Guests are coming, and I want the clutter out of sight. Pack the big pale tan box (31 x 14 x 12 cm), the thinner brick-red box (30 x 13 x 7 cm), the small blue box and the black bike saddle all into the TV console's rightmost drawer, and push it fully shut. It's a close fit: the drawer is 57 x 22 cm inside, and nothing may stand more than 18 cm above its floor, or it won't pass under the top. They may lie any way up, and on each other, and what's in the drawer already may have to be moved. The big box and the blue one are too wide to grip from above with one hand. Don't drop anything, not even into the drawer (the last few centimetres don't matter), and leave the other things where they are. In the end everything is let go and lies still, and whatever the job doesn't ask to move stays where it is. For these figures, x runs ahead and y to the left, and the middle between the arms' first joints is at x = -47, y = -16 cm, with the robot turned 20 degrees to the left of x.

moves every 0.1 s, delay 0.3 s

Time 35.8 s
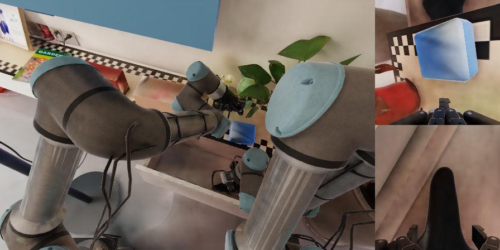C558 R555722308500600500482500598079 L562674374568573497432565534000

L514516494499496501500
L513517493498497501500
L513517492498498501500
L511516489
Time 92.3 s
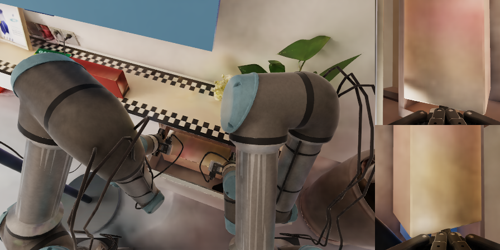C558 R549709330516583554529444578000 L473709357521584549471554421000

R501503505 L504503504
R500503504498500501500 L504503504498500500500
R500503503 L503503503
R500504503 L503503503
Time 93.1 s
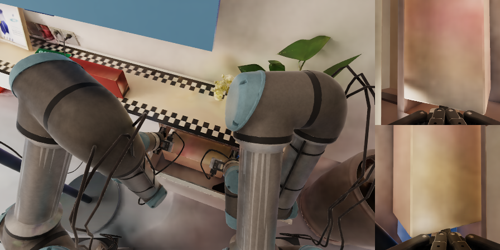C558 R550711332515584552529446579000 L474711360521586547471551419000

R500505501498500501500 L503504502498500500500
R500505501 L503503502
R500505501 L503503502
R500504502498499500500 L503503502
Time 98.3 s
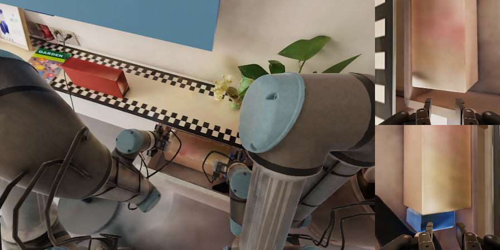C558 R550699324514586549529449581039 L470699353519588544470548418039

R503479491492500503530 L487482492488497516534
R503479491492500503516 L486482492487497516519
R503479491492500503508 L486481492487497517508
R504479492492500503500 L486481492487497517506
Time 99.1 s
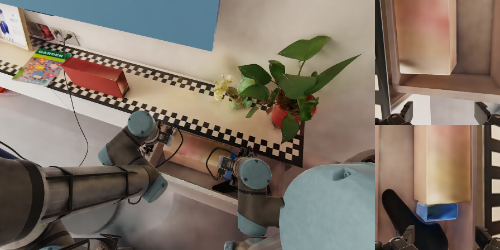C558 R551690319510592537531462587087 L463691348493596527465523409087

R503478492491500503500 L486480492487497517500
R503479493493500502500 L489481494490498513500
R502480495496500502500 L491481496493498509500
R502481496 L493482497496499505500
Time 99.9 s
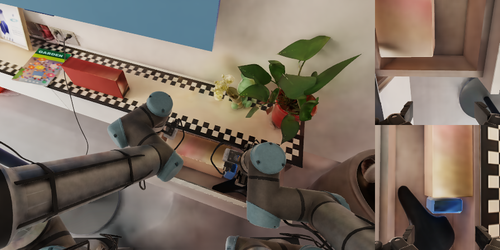C558 R553680315506596527533473590087 L458683345471595510467500406087

R501490500 L498491501
R500494501 L498495501
R500496501 L499497501
R500497501 L499498501
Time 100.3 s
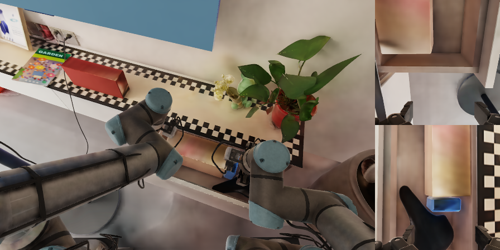C558 R553677315506596527533473590087 L457679344471595510467499406087

R500498501
hold
hold
R497497504500500501500
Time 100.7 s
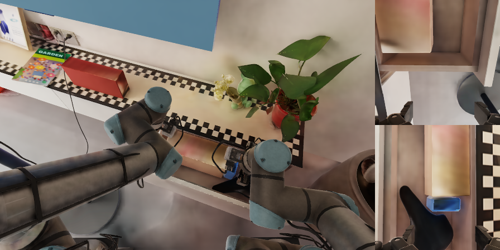C558 R553676315506596527533473590087 L457679345471595510467499406087

R489488513501500505500
R476473527503500511500
R459454542505500519500
R443430555506500527500
R429404563507499533500
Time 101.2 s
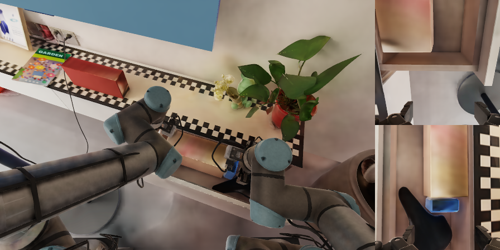C558 R552675316504596527533473590087 L456678345471595510467500406087

R442419550506499527500
R435398549506498531500
R429377544506498535500
R442398533504498529500
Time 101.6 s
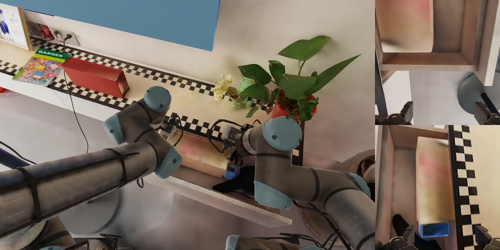C558 R538657331482593533539476589087 L456678345471595510467500406087

R435374529504497533500
R453405519503497524500
R446381515503496528500
R442360508503495532500
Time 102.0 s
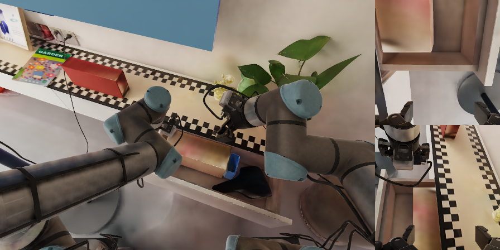C558 R523632341459583537543482588087 L456678345471595510467500406087

R453384504502496526500
R451369496502495529500
R453366489501494528500
R464394489501495522500
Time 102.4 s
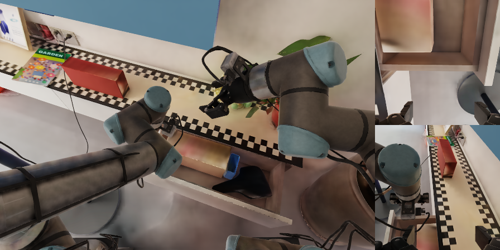C558 R510602345439570538543489589087 L456678345471595510467500406087

R466395485501495522500
R472407483501495519500
R478424485500496515500
R485447488500497511500
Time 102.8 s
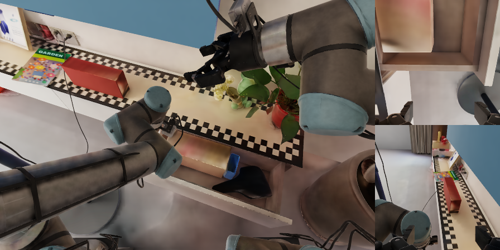C558 R500574343424555536541497591087 L456678345471595510467500406087

R491468493500498506500
R496484496500499503500
R498493499
R499497500
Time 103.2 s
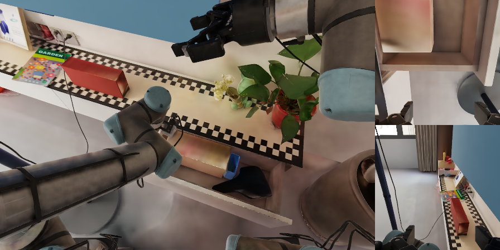C558 R494556340417545534538501592087 L456678345471595510467500406087

hold
hold
hold
hold
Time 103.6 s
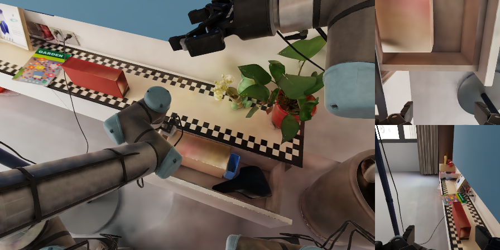C558 R494554339417544533538501593087 L456678345471595510467500406087

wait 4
L500498504
L499494517
L496487536
L490479560500500499500
L480471583
L466464604
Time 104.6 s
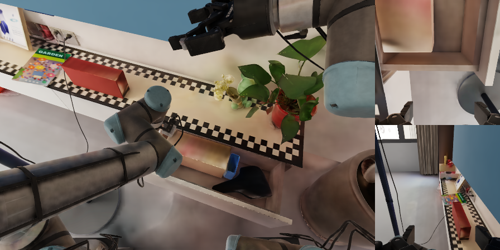C558 R494554339417544533538501593087 L457678346471595510467499406087

L449458620500500498500
L455466596
L439463602
L422461605
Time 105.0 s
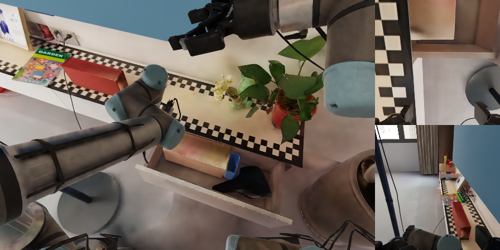C558 R494555339417544533538501593087 L452671367472595510467500406087

L434469583
L416466587
L401464586
L417471567
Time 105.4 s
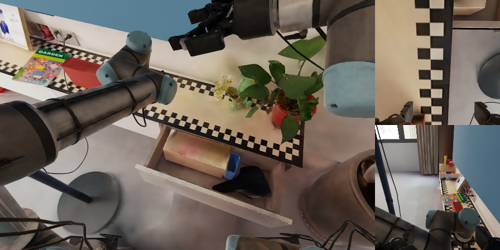C558 R494555339417544533538501593087 L438662393473596510467500406087

L404470566501500501500
L399471559
L395472554501500502500
L401474545
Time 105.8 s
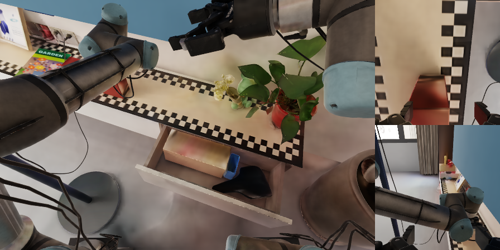C558 R494555339417544533538501593087 L418654412473596510467500406087

L421480532
L446487520
L468492511
L483496506
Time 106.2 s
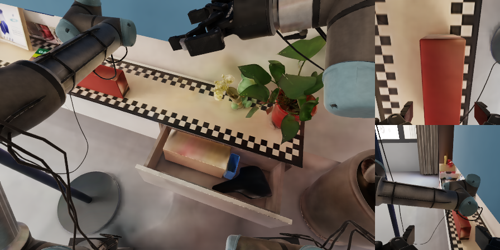C558 R494555339417544533538501593087 L397649424472595510467500406087

L491498503
L495499501
L497499501
L498499500
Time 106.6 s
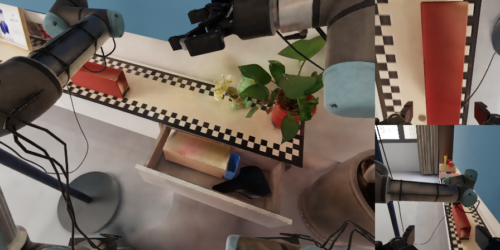C558 R494555339417544533538501593087 L388646428471595510467500406087

hold
hold
hold
hold
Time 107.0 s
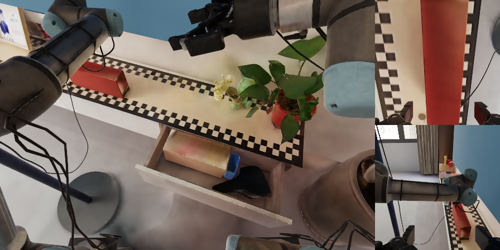C558 R494555339417544533538501593087 L387646428471595510467500406087

L501516500
L501546500
L501561499
L501555498
L501539498
L501523499
L501512499
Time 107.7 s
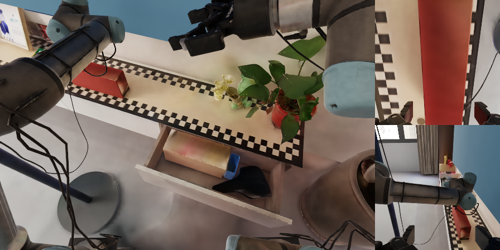C558 R494555339417544533538501593087 L387656428471595511467500406087

L501506500
L501504500
L501502500
hold
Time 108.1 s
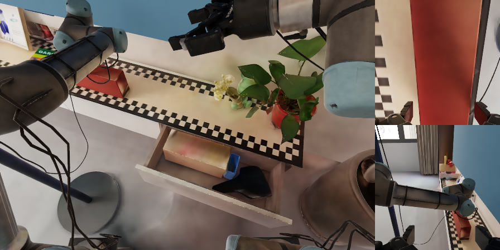C558 R494555339417544533538501593087 L387661427471595510467500406087

hold
hold
hold
L500499500500500500460
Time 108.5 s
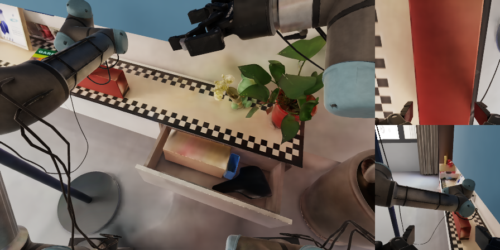C558 R494555339417544533538501593087 L387662427471595510467500406087

L500499500500500500460
L500499500500500500460
hold
L500499500500500500460
L500499500500500500460
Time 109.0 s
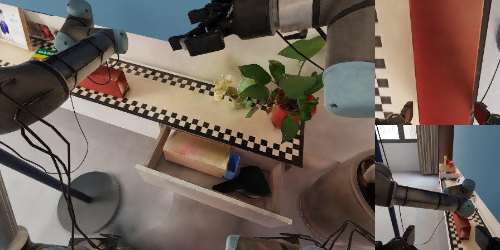C558 R494555339417544533538501593087 L387662427471595510467500406083

L500495500500500500460
L500490500500500500460
L500486500500500500460
L500481500
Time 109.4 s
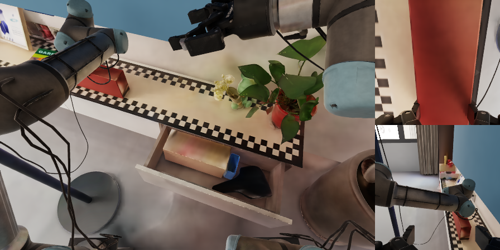C558 R494555339417544533538501593087 L387661427471595510467500406065

L500478501
L500478501
L500483501
L500487501
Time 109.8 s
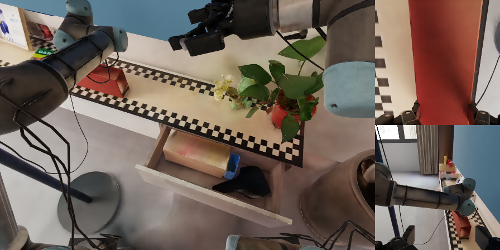C558 R494555339417544533538501593087 L387659427471595510467500406065

L500491501
L500494501
L500495501
L500497501
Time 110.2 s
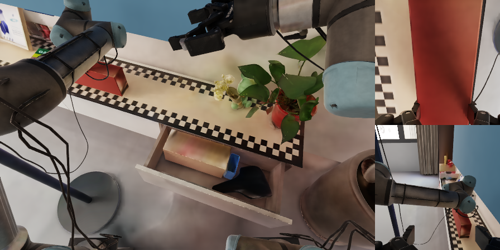C558 R494555339417544533538501593087 L387656427471595510467500406065

hold
hold
hold
hold
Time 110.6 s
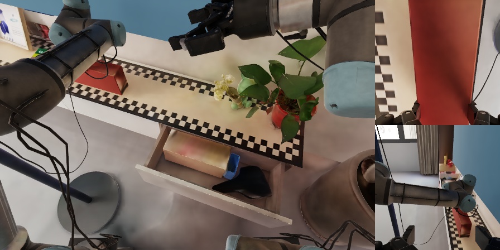C558 R494555339417544533538501593087 L387654427471595510467500406065

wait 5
L509501498
L533500493
L569499484499500499490
L611496469499501498490
L598496471
L625496455
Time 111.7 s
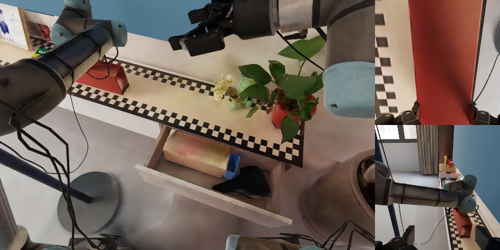C558 R494555339417544533538501593087 L391655427471595510467500406065

L595497463
L622497442500500498490
L593497452
L620498427499500498490
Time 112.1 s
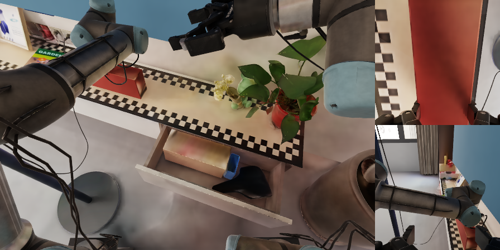C558 R494555339417544533538501593087 L418654418473596510466500406065

L591498441
L613500413
L585500430
L600502403
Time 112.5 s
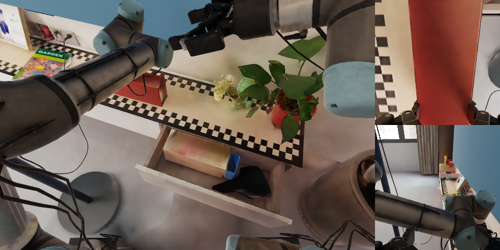C558 R494555339417544533538501593087 L444653404474596510466500406065

L574501423
L584504397
L561503420
L566505398500501501490
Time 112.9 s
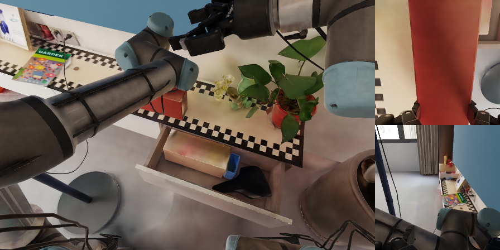C558 R494555339417544533538501593087 L467654384475596509466500406065

L562508383500501502490
L548507403
L542508397
L532509403501500502490
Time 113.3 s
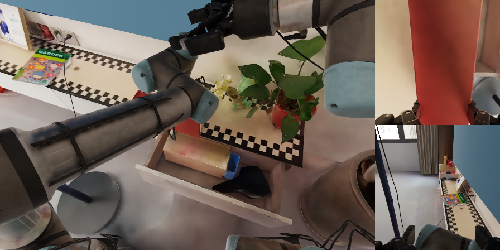C558 R494555339417544533538501593087 L483655362474596509466500406065

L524509410
L516508427501500502490
L509506451
L504503471
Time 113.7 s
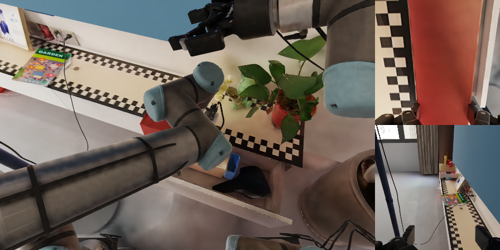C558 R494555339417544533538501593087 L493657337473596510465500406065

L501502485
L500500492
L500500496
L500500498
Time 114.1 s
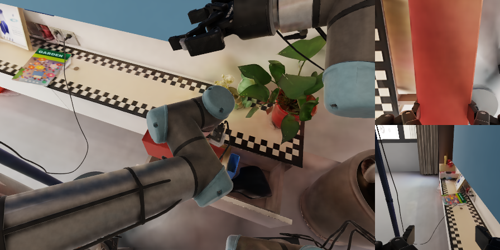C558 R494555339417544533538501593087 L495658326472595510465500406065

hold
hold
hold
hold
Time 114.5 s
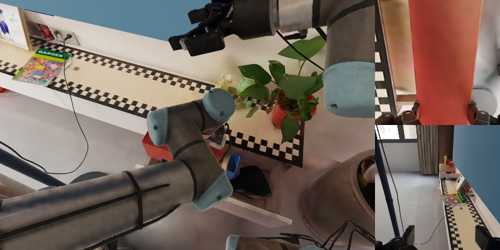C558 R494555339417544533538501593087 L495658325472595510465500406065

L499505500
L499511501
L499516501
L500521501
L500523501
L500524501
L499524501
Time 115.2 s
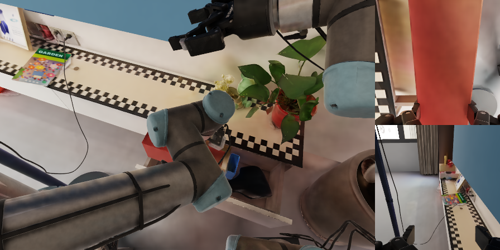C558 R494555339417544533538501593087 L495661324472595510465500406065

L499524501
L499524501500500501490
L499524501
L499525501
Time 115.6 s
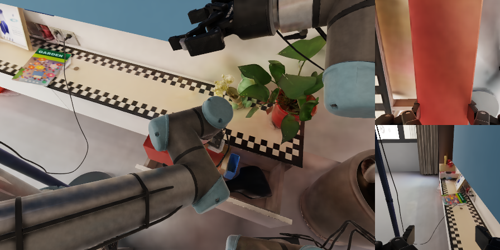C558 R494555339417544533538501593087 L495666324472595510465500406065

L499525502
L499525501
L500524501
L500524501
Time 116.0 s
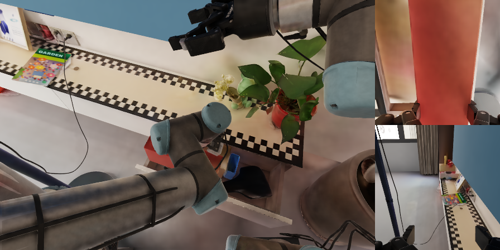C558 R494555339417544533538501593087 L495671325471595510465500406065

L500524501
L500524501
L499525501
L499525501
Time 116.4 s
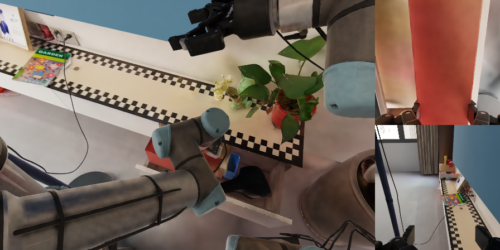C558 R494555339417544533538501593087 L495677325471595510465500406065

L499525501
L499524501
L499524501
L500524501
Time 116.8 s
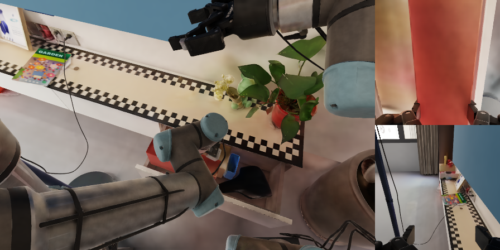C558 R494555339417544533538501593087 L495683325471595510465500406065

L500524501
L500524501
L499524501
L499519501
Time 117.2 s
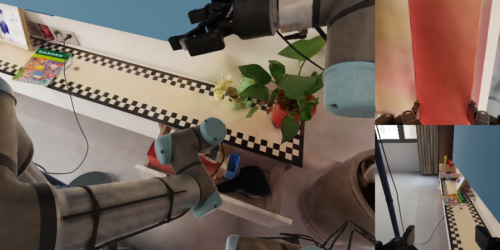C558 R494555339417544533538501593087 L495688325471595510465500406065

L499518501
L499517501
L499516501
L499515501
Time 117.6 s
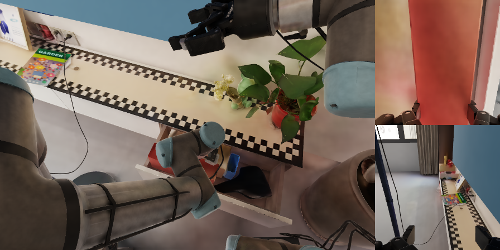C558 R494555339417544533538501593087 L495693325471595510465500406065

L499515501
L499514501
L499513501
L500512501
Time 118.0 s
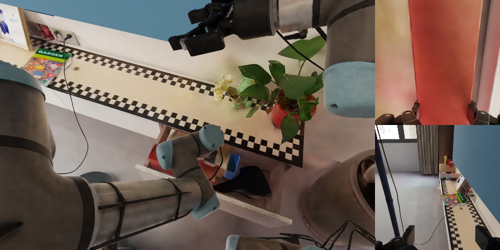C558 R494555339417544533538501593087 L495697325471595510465500406065

L500511501
L500510500
L499509500
L499508500
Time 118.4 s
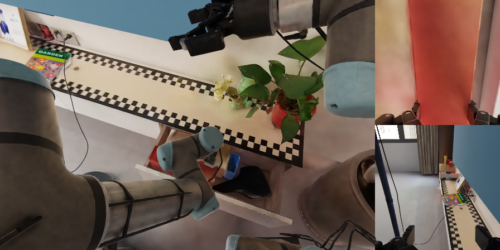C558 R494555339417544533538501593087 L495700325471595510465500406065

L499508500
L500507501
L500506501
L500506501
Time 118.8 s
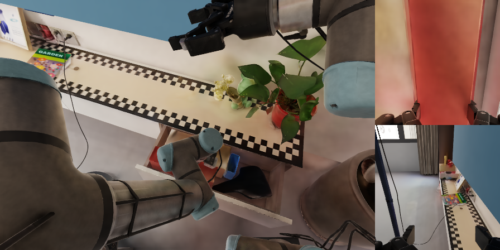C558 R494555339417544533538501593087 L495702325471595510465500406065

L500505501
L500505500
L499505500
L499505500
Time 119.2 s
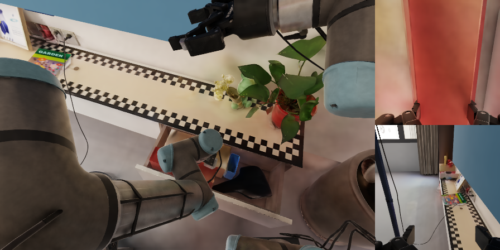C558 R494555339417544533538501593087 L495703325471595510465500406065

L499506500
L500506501
L500506501
L500505501
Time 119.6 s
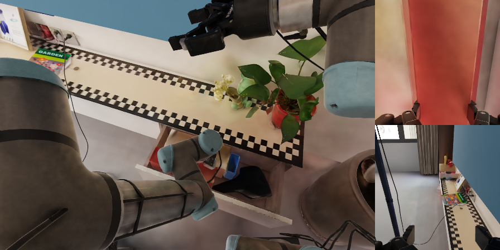C558 R494555339417544533538501593087 L495704325471595510465500406065

L500505501
L500504501
L500503500
L499502500
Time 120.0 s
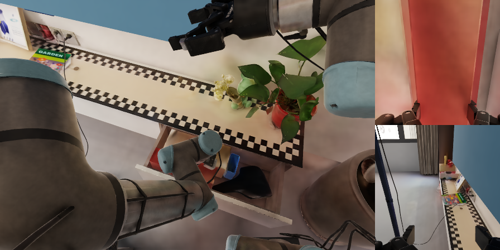C558 R494555339417544533538501593087 L495705325471595510465500406065

hold
hold
hold
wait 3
L500500501500499500514
